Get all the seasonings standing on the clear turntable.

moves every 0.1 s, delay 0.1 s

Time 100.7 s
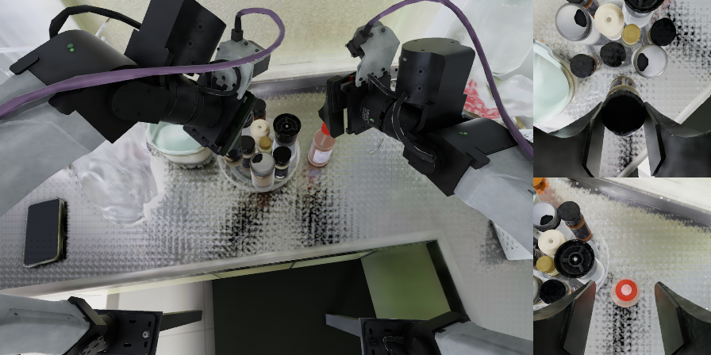C565 R533603338459544580589499546061 L483601318539580545575501433037

R503525499495498499500 L513487504504505494490
R503524499494498498500 L512486504504505494490
R503525499494498498500 L512487504504505494490
R503524499494498498500 L512486504504505494490
R503524499494498498500 L512486504504505494490
R503525499494498498500 L512487504504505494490
R503525499494498498500 L512486504504505494490
R503524499494498498500 L512487504504505494490
R503524499494498498500 L512486504504505494490
R503524499494498499500 L512486504504505494490
R503524499494498499500 L512486504504505494490
R503525499494498498500 L512487504504505494490
R503525499494498498500 L512486504504505494490
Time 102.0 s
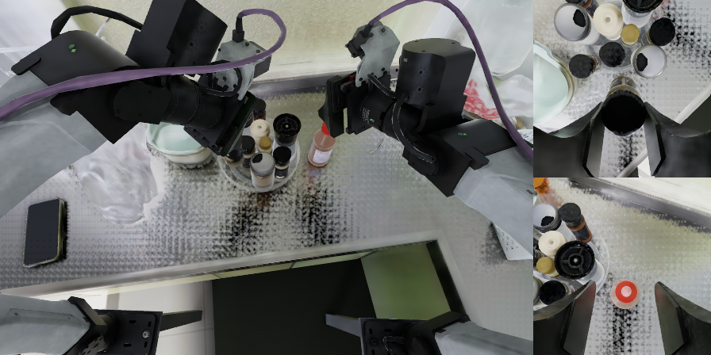C565 R533603338459543580589499547061 L484601318539580545574501433037

R503524499494498498500 L511487504504504495490
R503524499494498499500 L510487504504503495490
R503525499494498499500 L510487504504503495490
R503525499494498498500 L509487505504503495490
R503525498494498498500 L509487505504503495490
R503525498494498498500 L509487505504503495490
R503525498494499498500 L509487505504503495490
R503525498494499498500 L509487505504503495490
R503525499494499499500 L508488505503502495490
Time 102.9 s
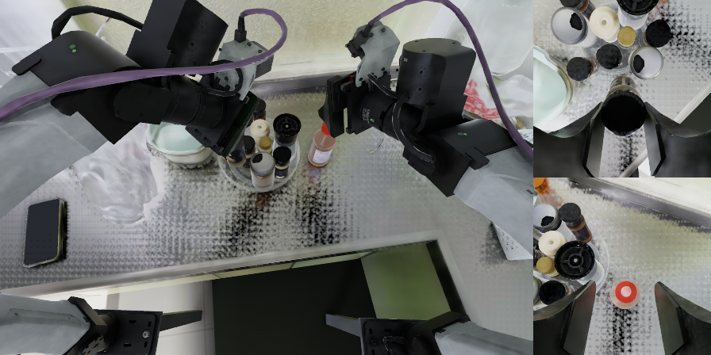C565 R533603338458543580588498547061 L485600318541580544573501432037

R503525498494499499500 L506490504503502496490
R503525498494499498500 L504493503502501498490
R503525498493499498500 L502496501
R503525498494499498500 L501496501
R503525498493499498500 L500497501
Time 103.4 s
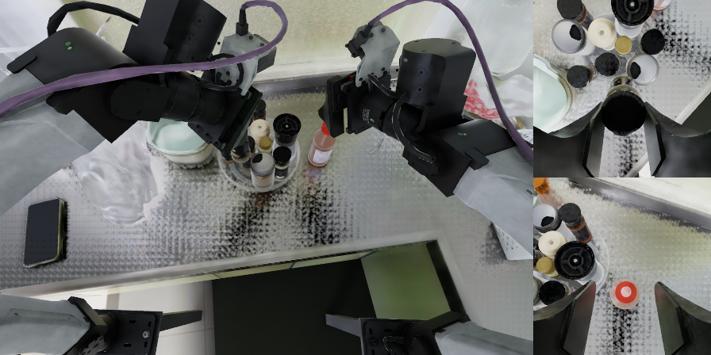C565 R533603338458543580588498547061 L486598319544577545572500430037

R503525498494499498500 L500497501
R503525498494499498500 L495503502500503500490
R503525498493499498500 L489508504500506500490
R502535500493499498500 L488518504500512501490
R502545502493499498500 L484527505499516503490
R501556505493499498500 L489535503500516503490
R500562507493499498500 L497539502500516501490
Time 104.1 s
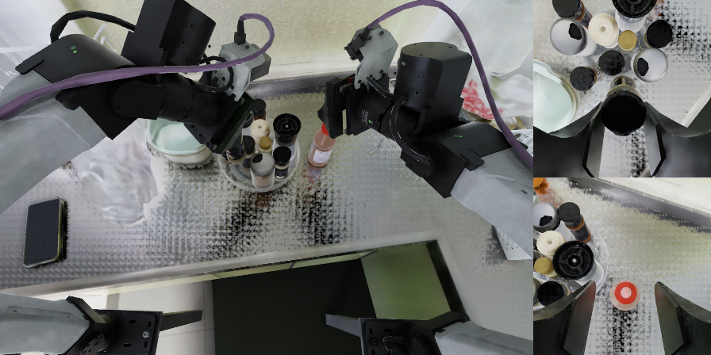C565 R533606339458543580588498547061 L483604321547578540564501423037

R500552507494499498500 L501536501500512500490
R500542506496499499500 L503537503500508500490
R500534506497499499500 L504539507501504499490
R500532504496499499500 L503539506
R501532501495499499460 L501537505
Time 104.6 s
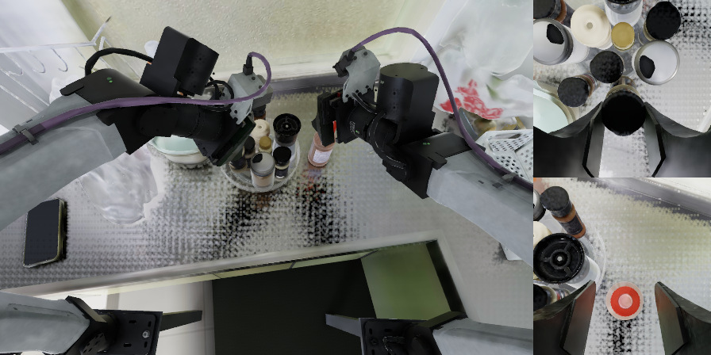C565 R532616342459544580588499547061 L484617321551579534554502416037

R502530498494499498460 L501530505
R503529497494499498470 L500525504
R503529496494499498486 L499525503
R503529496494499498487 L498520501499500499514
R503529496494499498487 L498515501499500500512
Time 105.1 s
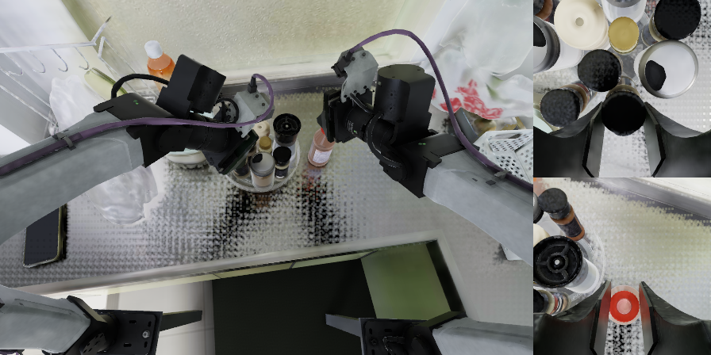C565 R531617342458543580588499547029 L485627323552578534553502416038

R503517496493499498490 L497509500499500500509
R504505496493499498490 L495510497497499501500
R503491498493499498490 L490505493496499502500
R502477500494498498490 L487499490496499502500
R501466502496498499490 L484493488496499502500
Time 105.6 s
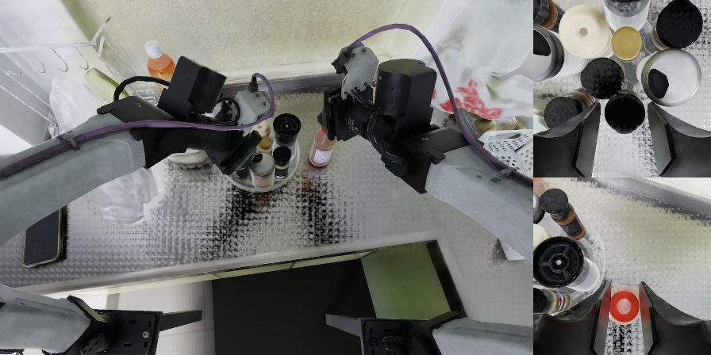C565 R531614343459545579588499547029 L486626324553576536553503415049

R502478499495498499490 L484493488495499502500
R499477510494497498490 L476475484496496501500
R495473521493496498490 L470459480497492500500
R489471529494496498490 L469457480499488499500
R487484527492495498490 L471465483499484498500
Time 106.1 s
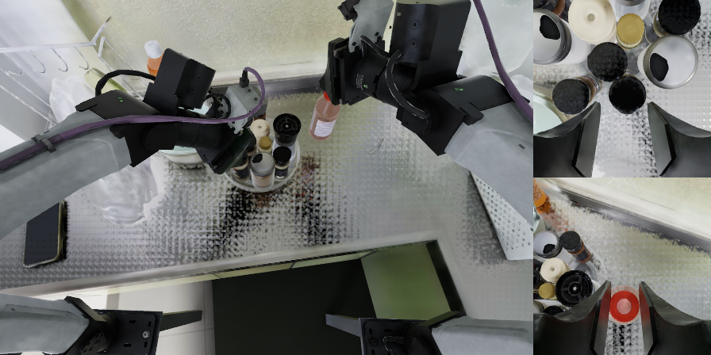C565 R529592350457540581588498547029 L482620322553576538555503417049

R487501520489495496490 L471481485497481500500
R490515511487495496490 L473497488494483502500
R484512505488495496490 L470503489494482503500
R478506500489495497490 L467504489495480502500
R469497501491495497490 L464503488496478501500
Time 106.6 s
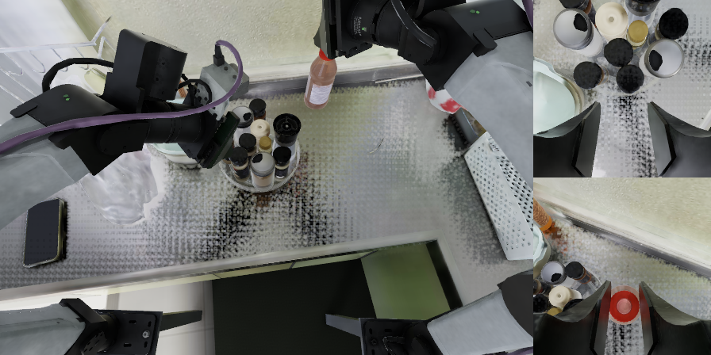C565 R525580359456541580587498549029 L478610320552572547566502425049

R474504499491496497490 L468503489496481501500
R472513496490497497490 L467504492497480501500
R472523495489499496490 L466506494497479501500
R469525496489500496490 L465508494497478501500
R476526497490500497490 L471505495498482501500
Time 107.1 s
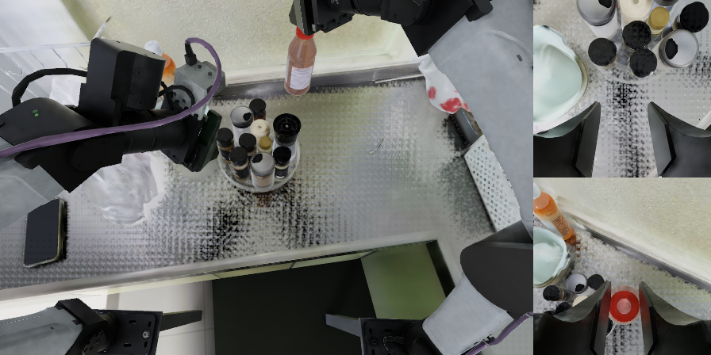C565 R512570358451540577584497554029 L470608319544571555578500438049

R489534500491501497490 L472504496499484500500
R499541503491502497490 L472505496499486501500
R502545505492502497490 L472506496499487501500
R501536504494502499490 L475504497499489501500
R500521505 L478504496499490501500
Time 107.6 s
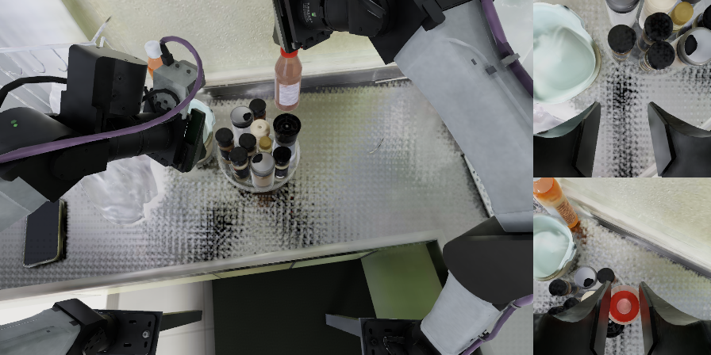C565 R507580357452549573583499555029 L465608318538571560585499447049

R500508504501501503490 L479505496499491501500
R501512502 L479506495499491501500
R502515501 L479505496499491501500
R501518501 L480505496500491501500
R501519501 L483505496500492501500
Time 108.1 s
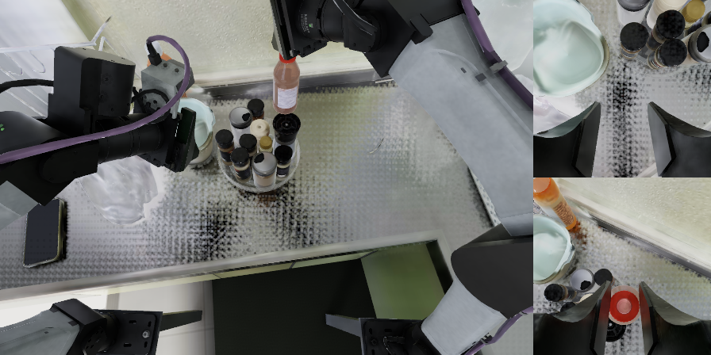C565 R507582358452546575584499555029 L461608318536570561587498451049

R502519501496501499490 L485505496499492502500
R502520500496501499490 L486504497499493502500
R503520500495501498490 L487504497499493501500
R503520499495501498490 L487504497499494501500
R503520499495501498490 L487504497499494501500
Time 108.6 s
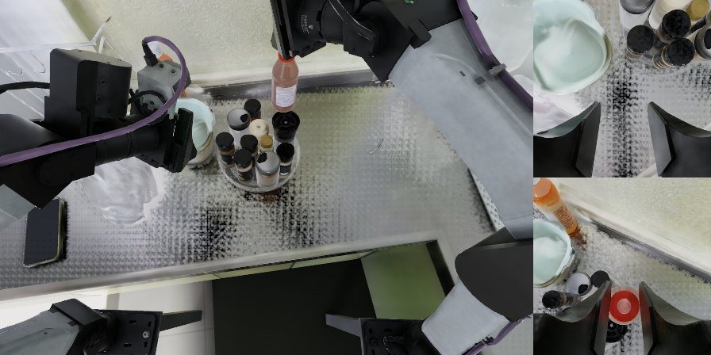C565 R506582358451544576584499555029 L460608318535570562588498452049

R503520499495501498490 L487504497499494502500
R503520499495501498490 L488504496499494502500
R503520499495501498490 L488504496499494501500
R503520499494501498490 L488504496499494501500
R503520499494501498490 L488504496499494501500
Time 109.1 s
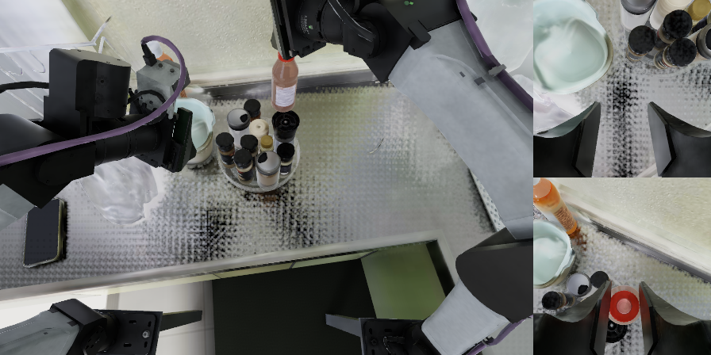C565 R506582358451543576584499555029 L460608318535570562588498452049

R503519499494500498490 L488504496499494502500
R503519499494500498490 L488504496499494502500
R503519499494500497490 L489504497499495501500
R503520499494500497490 L490505496499495501500
R503519499494500498490 L490505496499496501500
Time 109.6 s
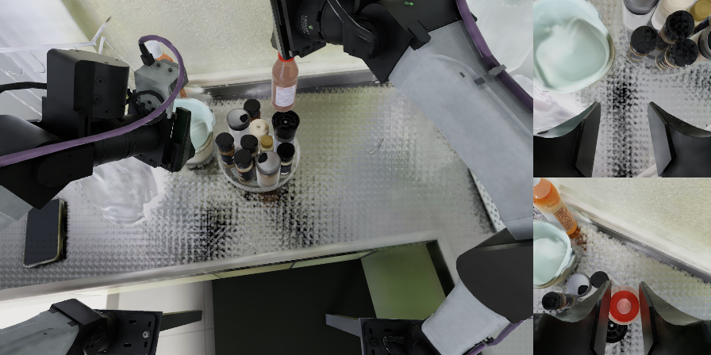C565 R506582358451543576584499554029 L459608318534570563589499454049

R503519499494500498490 L491505496499496501500
R503519499494500497490 L492504497499496501500
R502519498494500497490 L492504497499496501500
R503519498494500498490 L492504497499496501500
R503519499494500498490 L492504497499496502500
R503519499494500497490 L492504497499496502500
R503519499494500497490 L493504498499497501500
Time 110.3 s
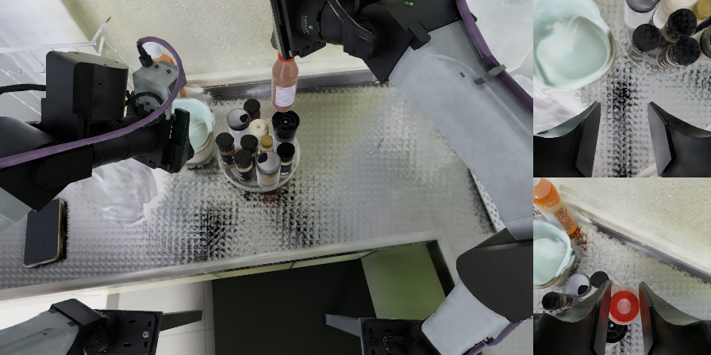C565 R506582358451543576584499554029 L459608318533570563589499455049

R503519498494500497490 L494504497499497501500
R503519499494500497490 L494504497
R503519499494500497490 L494503497
R503519499494500498490 L494502498
R503519499494500498490 L494502498
R502509499496500498490 L494503498
R502500500497500499490 L494503498
R500493503498500500490 L494503498
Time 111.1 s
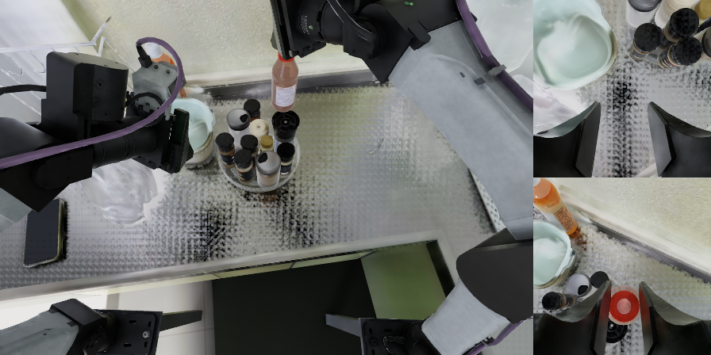C565 R506582358451543576584499554029 L459609318533570563589499455049

R498487507500500501490 L494503498
R494493515 L494503498
R491508519499500501490 L495502498
R492533516 L497501498
R494548511496500499490 L498501499
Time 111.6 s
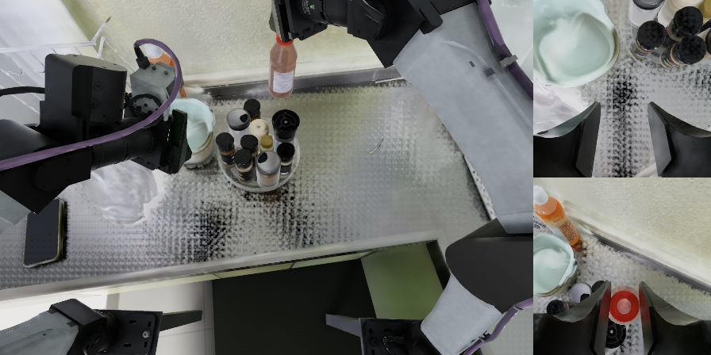C565 R505575360451540577584499554029 L458609318531570564590499457049

R495541509 L499502499
R495526505 L499502499
R494507505506500504490 L499502498
R494506503506500504490 L499502498
R493500501506500504490 L499502498
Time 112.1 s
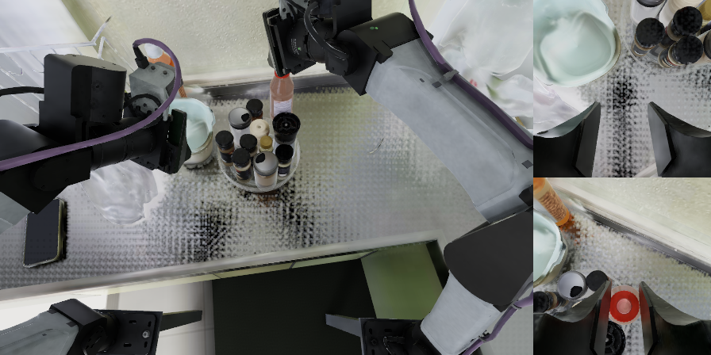C565 R505596361453549574584499554029 L457609318531570564590499457049

R492491501507499505490 L499501499
R492485501508499506490 L499501499
R493485501507499505490
R493486500506499505490
R493489500506499504490
